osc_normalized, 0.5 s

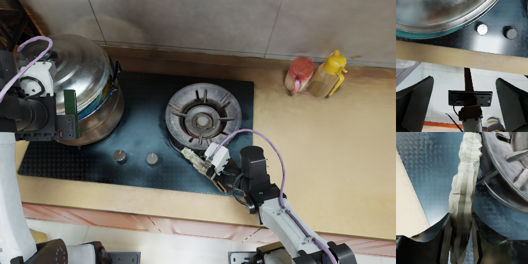R 258 -80 60, 48 70 -52, 84 -54 5, 25. L 270 275 314, 48 -1 -88, 2 -100 2, 87. Camera -19 -36 895, 44 0 -90, 0 -100 0

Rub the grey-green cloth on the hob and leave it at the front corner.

[-0.069, -0.315, -0.146, -0.047, 0.025, 0.002, 1.00, 0.000, 0.000, 0.000, 0.000, 0.000, 0.000, -1.00]
